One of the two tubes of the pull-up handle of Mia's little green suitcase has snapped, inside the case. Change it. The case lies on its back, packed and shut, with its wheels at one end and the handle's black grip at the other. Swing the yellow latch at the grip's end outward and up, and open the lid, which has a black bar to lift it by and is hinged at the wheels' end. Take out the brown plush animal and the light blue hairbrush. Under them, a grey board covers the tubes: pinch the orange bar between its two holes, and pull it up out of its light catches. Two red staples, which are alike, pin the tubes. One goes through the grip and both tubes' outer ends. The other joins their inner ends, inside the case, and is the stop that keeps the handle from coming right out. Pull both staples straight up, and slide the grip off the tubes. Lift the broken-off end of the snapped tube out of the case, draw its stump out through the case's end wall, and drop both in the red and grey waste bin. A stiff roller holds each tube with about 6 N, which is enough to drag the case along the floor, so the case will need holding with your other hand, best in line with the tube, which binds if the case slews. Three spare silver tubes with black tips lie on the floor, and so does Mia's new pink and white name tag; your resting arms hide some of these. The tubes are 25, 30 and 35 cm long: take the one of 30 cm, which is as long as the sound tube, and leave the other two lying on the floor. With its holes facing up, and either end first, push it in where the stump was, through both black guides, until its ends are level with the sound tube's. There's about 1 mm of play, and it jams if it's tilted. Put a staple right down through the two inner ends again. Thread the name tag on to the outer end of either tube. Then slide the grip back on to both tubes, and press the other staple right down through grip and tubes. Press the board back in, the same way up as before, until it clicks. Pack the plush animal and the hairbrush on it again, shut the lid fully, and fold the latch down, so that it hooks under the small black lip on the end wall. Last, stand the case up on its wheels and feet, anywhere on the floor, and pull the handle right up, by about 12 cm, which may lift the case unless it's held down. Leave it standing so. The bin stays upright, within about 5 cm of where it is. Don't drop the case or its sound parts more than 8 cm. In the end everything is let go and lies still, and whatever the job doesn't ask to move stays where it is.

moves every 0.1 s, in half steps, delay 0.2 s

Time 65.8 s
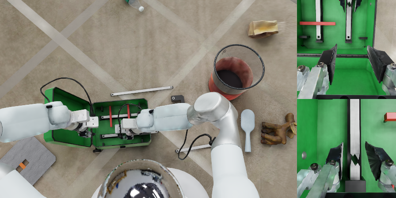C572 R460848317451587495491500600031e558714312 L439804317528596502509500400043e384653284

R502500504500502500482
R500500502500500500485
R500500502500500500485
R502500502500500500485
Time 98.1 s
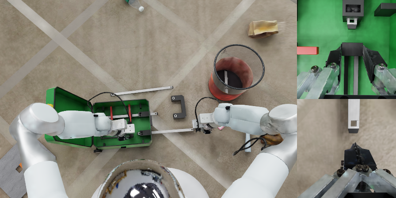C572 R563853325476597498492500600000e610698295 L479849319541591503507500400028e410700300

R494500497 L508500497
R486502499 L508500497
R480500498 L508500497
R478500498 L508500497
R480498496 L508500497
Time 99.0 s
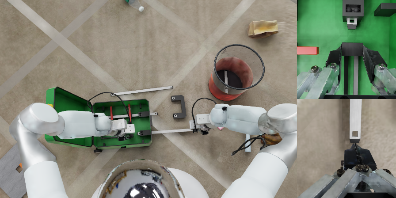C572 R560852324478597498492500600000e609699296 L479849319541591503507500400028e410700300

R448494497 L508500497
R436494496499498506500 L508500497
R434494496499498506500 L508500497
R428494492499498506500 L508500497
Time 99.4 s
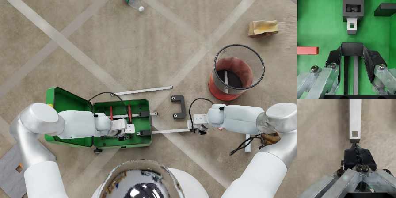C572 R557852324479598499493500600000e608699297 L479849319541591503507500400028e410700300

R425494489497498506500 L508500497
R423496489497498506500 L508500497
R424496491499498506500 L508500497
R427496490 L508500497
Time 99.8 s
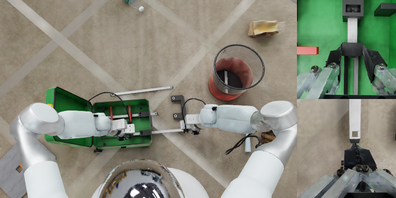C572 R548852324479598499493500600000e605700299 L479849319541591503507500400028e410700300

R423494489499498506500 L508500497
R421494489497498506500 L508500497
R421494489497498506500 L508500497
R425494489499498506500 L508500497
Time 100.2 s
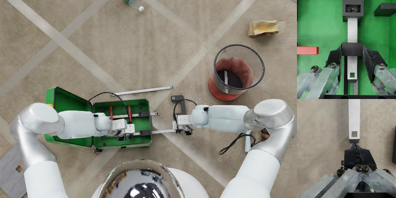C572 R539852324479598499493500600000e601703301 L479849319541591503507500400028e410700300

R427494490 L508500497
R427494488 L508500497
R427494490 L508500497
R433496488 L508500497
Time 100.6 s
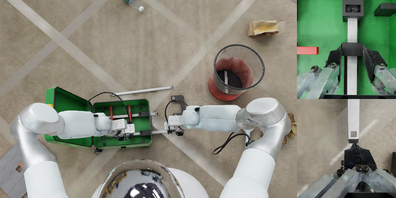C572 R529852323478598499493499600000e596705303 L479849319541591503507500400028e410700300

R439496489 L508500497
R449496491 L508500497
R452496494 L508500497
R454496494e473502514 L508500497
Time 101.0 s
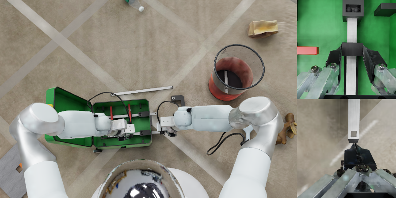C572 R520852322478598499492499600000e591707305 L479849319541591503507500400028e410700300

R453496492e473500516 L508500497
R464494495 L508500497
R476494496 L508500497
R484496497 L508500497
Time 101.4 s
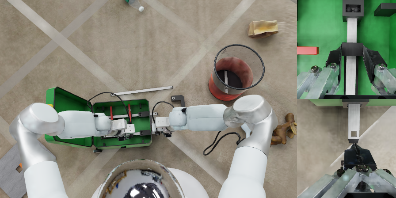C572 R515852321478597499493500600000e588708307 L479849319541591503507500400028e410700300

R484496497 L508500497
R486496497 L508500497
R486496497 L508500497
R486496497 L508500497
R486496497 L508500497
R486496497 L508500497
R486496497 L508500497
R488496497 L508500497
R488496497 L508500497
R488496497 L508500497
R488496497 L508500497
R488496497 L508500497
R498464498 L508500497500500498515
R510432499 L508500497500500498515
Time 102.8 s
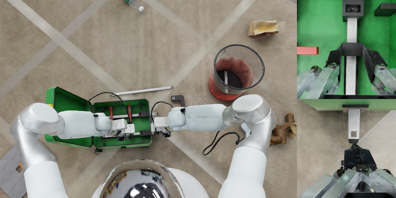C572 R514852321477597499493500600000e588707307 L479849319541591503507500400028e410700300

R538414503500494500514 L508500495500500498513
R570416508502488496506 L513498489498502498505
R577444511511470493508 L501468486
R568470508515456493500 L487440485
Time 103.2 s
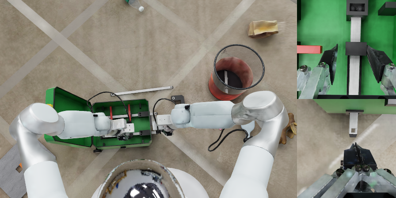C572 R517839321476597498489500599004e594698307 L478849320540592504508501400041e409699300

R570490502513452491510e501444512 L469404491
R578494507513452489509e499448510 L463386491
R581496511515452489514 L472414500494484499500
R580496509515452491510 L486450501492466501500
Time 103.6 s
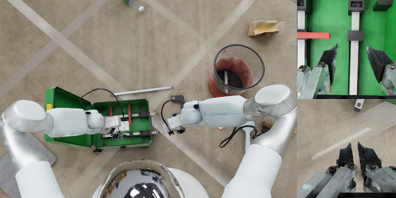C572 R528833323479598500458491591012e598686308 L471836321540592504508501400042e402689299

R581496511515452491513 L498474498490458501493
R579496513515452491509 L501478506490454503493
R579496513515454489513 L503484510490452503490
R579496511515454489509 L503486508490452503494
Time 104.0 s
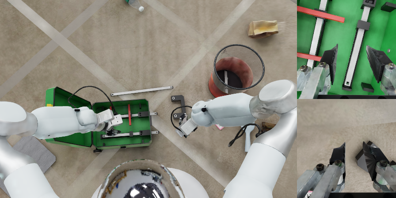C572 R542831324483598504428485568026e599678309 L464827324534594510533497406039e394681295

R577494511517452491513 L499490510490452503492
R579494511517452491510 L503490514490452503494
R580494509515454491514 L501492516492452503492
R577494511515454491510 L500494518492452503495
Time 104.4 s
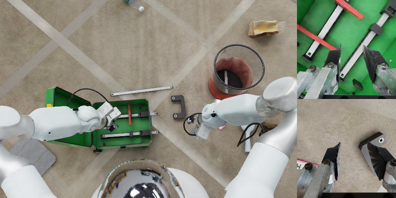C572 R555830326486599509408483536040e600671308 L460825329524596514565495425029e390682292

R579494513515452491508 L496494518490452503493
R579494513515452491500 L496494522492452505495
R581494515517454491500 L496494524492452505500e519502516
R579494515517452491500 L500494520492452503500e524500520
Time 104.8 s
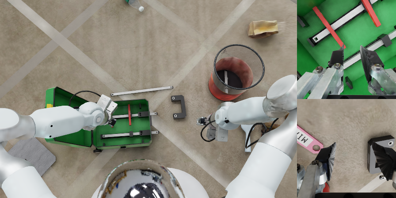C572 R568829327486598514401486499052e600666308 L456825333514598515588495454021e390685291

R579494513515452491500 L494492528493452505500
R579494517517452491500 L494494528493454505500
R571494516515460493500e526498482 L502496520496466504500
R563494512513466493500e534500477 L505498512496476502500
